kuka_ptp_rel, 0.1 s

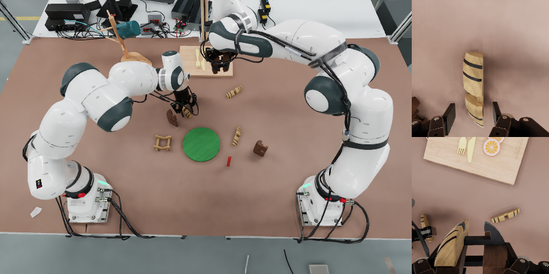R joints 46 25 -7 -86 2 114 23, 531 -75 268, 5 2 -100, 28 -96 -1, 83. L joints -71 41 32 -107 -47 126 -40, 412 95 19, -27 -15 -95, 51 -86 0, 55. Camera -281 -27 1123, 44 2 -90, 2 -100 -1

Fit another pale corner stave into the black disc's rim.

R: GRIP(43.8)
L: PTP_REL {A1 -0.01, A2 0.07, A3 -0.03, A4 -0.06, A5 -0.11, A6 0.11, A7 0.09}
L: GRIP(55.0)
